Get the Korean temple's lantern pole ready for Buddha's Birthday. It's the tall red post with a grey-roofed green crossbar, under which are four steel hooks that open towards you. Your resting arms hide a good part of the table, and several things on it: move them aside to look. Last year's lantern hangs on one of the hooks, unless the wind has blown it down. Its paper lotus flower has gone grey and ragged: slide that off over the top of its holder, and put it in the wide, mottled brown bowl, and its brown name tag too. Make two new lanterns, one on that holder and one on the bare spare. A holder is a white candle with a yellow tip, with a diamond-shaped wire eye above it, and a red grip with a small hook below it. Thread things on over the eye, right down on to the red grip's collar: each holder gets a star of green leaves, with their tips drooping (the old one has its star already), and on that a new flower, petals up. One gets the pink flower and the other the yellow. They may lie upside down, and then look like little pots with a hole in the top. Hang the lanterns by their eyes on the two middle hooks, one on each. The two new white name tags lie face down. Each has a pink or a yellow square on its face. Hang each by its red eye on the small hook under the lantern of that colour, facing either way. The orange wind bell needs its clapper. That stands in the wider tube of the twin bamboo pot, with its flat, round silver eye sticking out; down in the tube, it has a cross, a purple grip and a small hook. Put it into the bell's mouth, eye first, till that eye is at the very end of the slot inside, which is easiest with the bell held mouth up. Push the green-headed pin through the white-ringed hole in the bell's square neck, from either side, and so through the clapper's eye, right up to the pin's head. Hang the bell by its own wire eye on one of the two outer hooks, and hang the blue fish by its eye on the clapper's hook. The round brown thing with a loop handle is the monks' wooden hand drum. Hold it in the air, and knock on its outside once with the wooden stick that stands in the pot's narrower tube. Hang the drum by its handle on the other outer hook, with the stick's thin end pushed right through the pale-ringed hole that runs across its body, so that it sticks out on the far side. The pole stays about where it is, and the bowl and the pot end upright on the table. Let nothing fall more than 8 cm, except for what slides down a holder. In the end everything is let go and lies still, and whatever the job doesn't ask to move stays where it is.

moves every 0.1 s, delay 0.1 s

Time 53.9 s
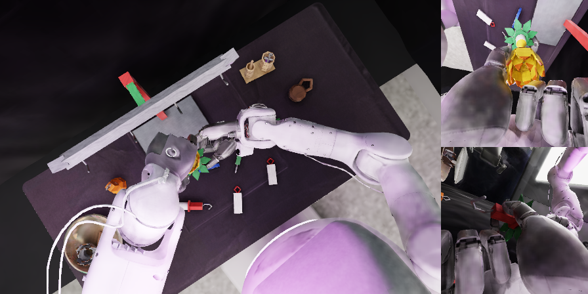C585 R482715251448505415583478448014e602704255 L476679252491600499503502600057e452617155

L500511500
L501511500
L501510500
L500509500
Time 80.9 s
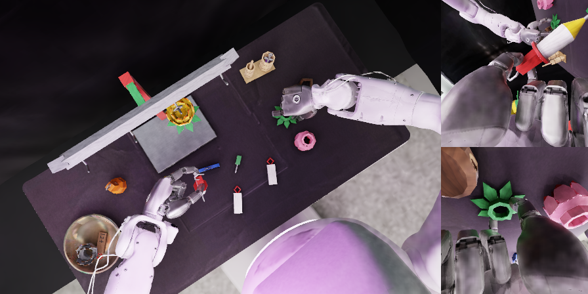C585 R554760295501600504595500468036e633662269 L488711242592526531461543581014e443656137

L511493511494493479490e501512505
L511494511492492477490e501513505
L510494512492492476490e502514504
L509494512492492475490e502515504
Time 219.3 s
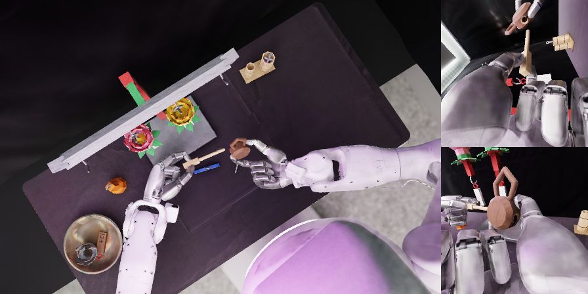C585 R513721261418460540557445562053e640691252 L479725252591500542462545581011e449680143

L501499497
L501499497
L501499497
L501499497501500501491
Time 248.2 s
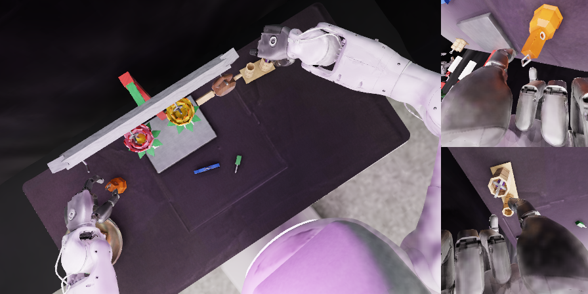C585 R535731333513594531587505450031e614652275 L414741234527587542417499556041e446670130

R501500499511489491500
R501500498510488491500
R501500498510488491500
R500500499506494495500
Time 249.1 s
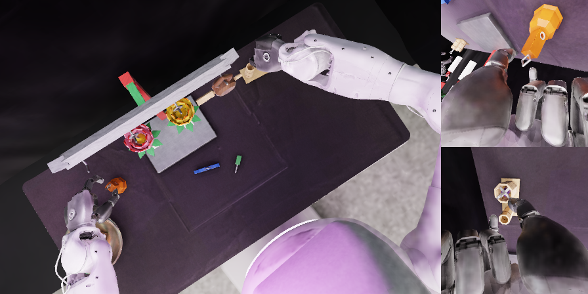C585 R535732333519585550595498468031e612649275 L414742235527586542417499556041e446671131

R502506503 L500508501500501500500
R501506503 L500507501500502500500
R501506503 L501506501
R501503501e495495500 L501504500
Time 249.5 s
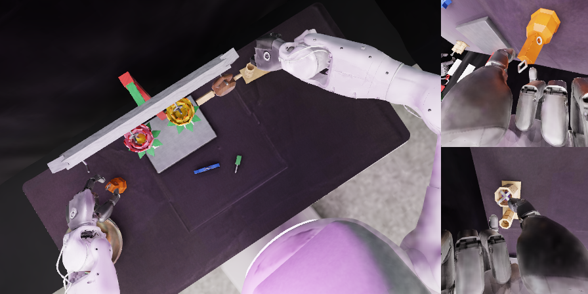C585 R536734334519585550595498468031e611650276 L414745235528586542418499558041e447672132

R501503502e495494500 L500503500
R499503503 L500504501
R500504502 L501505501
R501504501 L501504500
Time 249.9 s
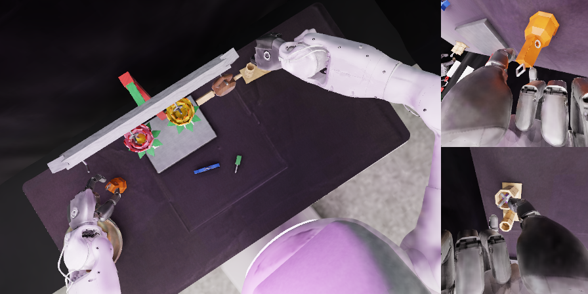C585 R536736335519584550595498468031e609649276 L414747235528586542418499558041e447673133

R501503501 L500503500
R500503501 L500503500501501501500
R500503501 L501504501
R500502501 L501503501
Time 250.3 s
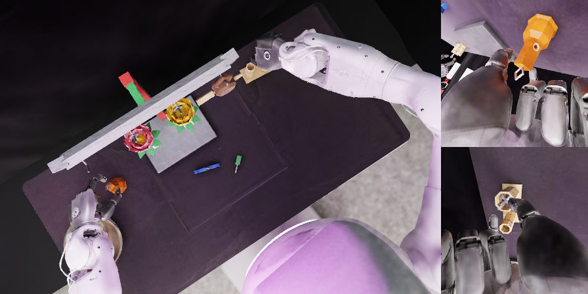C585 R537737336519584550595498468031e609650276 L414748235528586542419498558041e447674133

R500502501 L500502500
R500503501 L500503500
R501503501 L501503501
R501503501e496497500 L501503501
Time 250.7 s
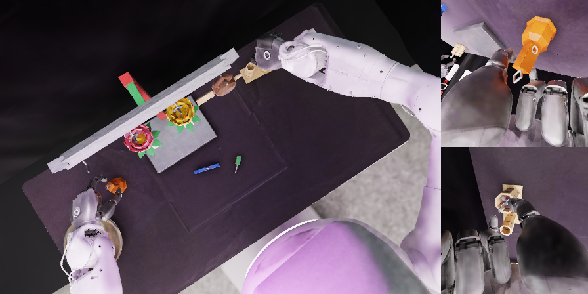C585 R537738336519584550595498468031e608651276 L414749235528586542419498558041e447674134

R500503501e495497500 L500503500
R499502502 L500504500
R500503502 L500504500
R500502500500499500491 L501502500500500500486
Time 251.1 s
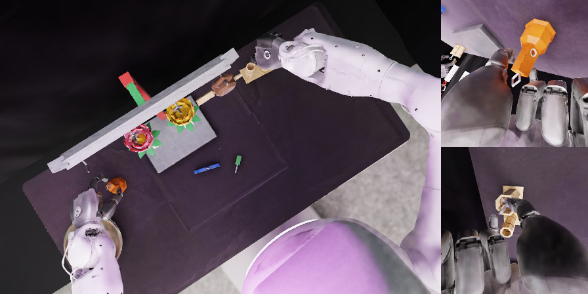C585 R537739337519584550595498468031e607650276 L414751235528586542419498558041e447675135

R500501499500499500491 L501500500500500500486
L500500500500500500495
hold
hold
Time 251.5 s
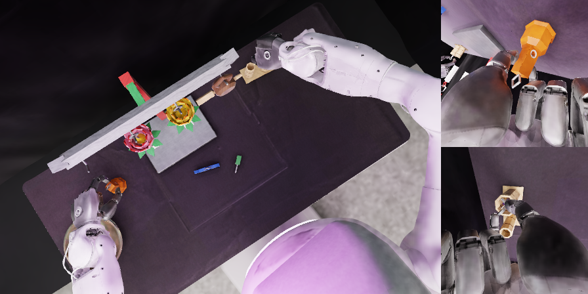C585 R537740337518584550595498469022e607650276 L414751235528586542419498558029e447675135

hold
R500500500500500500479 L500500500500500500471
R500500500500500500479 L500500500500500500471
R500500500500500500492 L500500500500500500484
R500500500500500500492 L500500500500500500484
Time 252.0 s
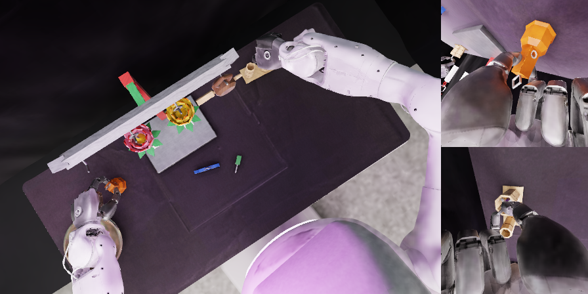C585 R537740337518584550595498469011e607650276 L414751235528586542419498558019e447674134

R500500500500500500492 L500500500500500500484
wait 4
R500489500 L501485500
R500479500 L503470500
R500482501 L506479499500501500490
R500489501 L511494498
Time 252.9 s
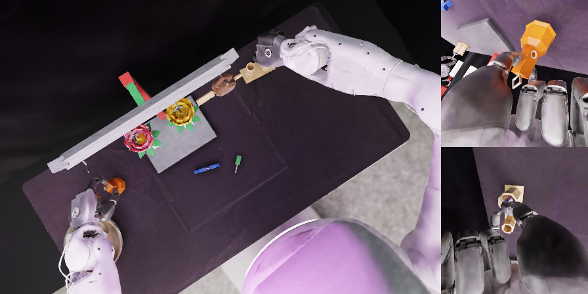C585 R537734337518584551595498469011e609648276 L416743235528586542419498559019e447672131

R500491500 L513498498
R500490500 L512498498500501500490
R500490500 L513498499
R500494500 L508499499
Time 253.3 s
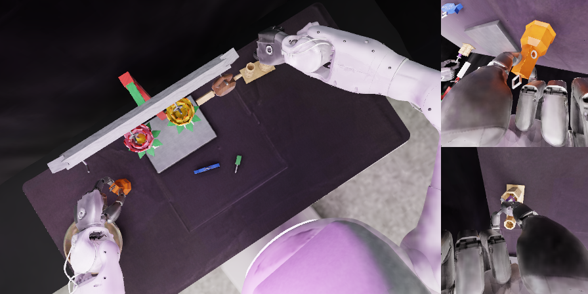C585 R537729337518584551595498469011e610646275 L422743234529586542420498560019e447670129

R500495500 L508500498500501500490
R500494499 L512500498
R500494500 L513500499500501500490
R500494500 L513500499
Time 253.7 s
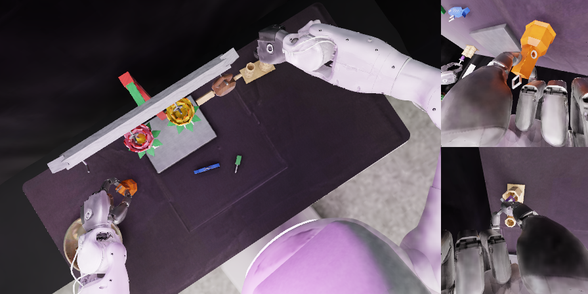C585 R537727337518584551595498469011e611644275 L427743234530586541421498561019e447670127

R500493500 L513500498500501500490
R500493500 L513500498
R500494500 L513500498500501500490
R500494500 L512500498500502500490
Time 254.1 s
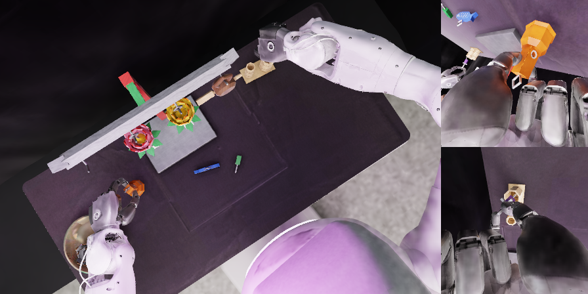C585 R537724337518584551595498469011e611643275 L433743233531586541422498562019e447669125

R500493499 L512500499
R500492499 L513500499
R500491500 L513501498501501500490
R500491500 L512501498
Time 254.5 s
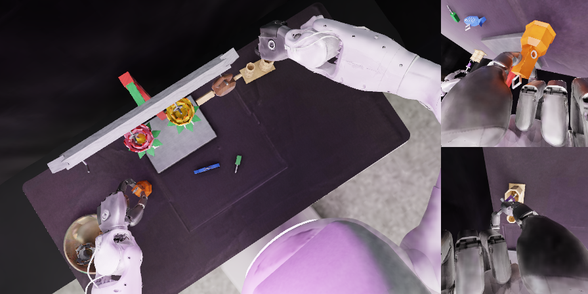C585 R537721337518584551595498469011e612642274 L439743233531586541423498564019e447669124

R500492500 L513500498500502500490
R500492500 L513500498
R500491500 L513500498
R500493500 L510500499
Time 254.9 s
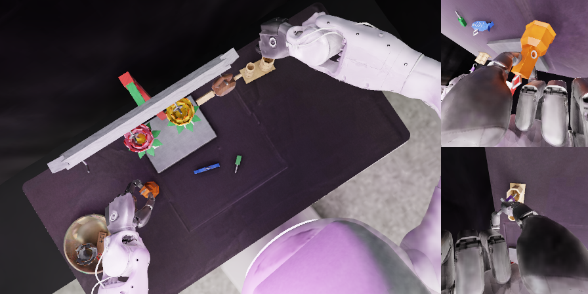C585 R537717337518584551595498469011e613640274 L445743232532586540424498565019e448668123

R500497499 L510500499500501500490
L512500499
Re497495500 L513500499500501501490
Re496495500 L513500498500502501490
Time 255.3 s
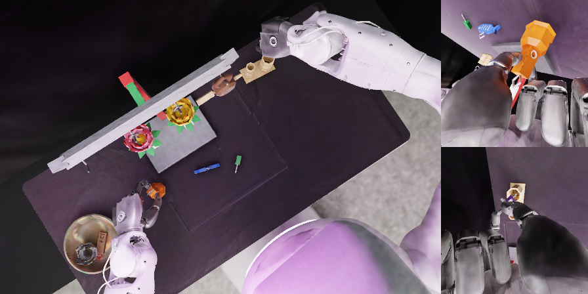C585 R537717337519584550595498469011e613640274 L450743231532586539425498566019e448668122

L513500498
L513501498
L513501498500501500490
L510500499
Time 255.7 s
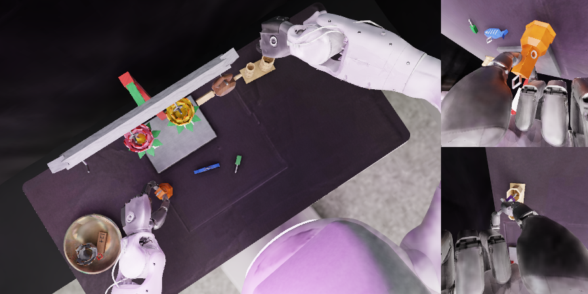C585 R537717337518584551595498469011e613639274 L456743231533586539426498568019e448668121

L510500499501501500490
L513500499
L514500499500501500490
L513500498
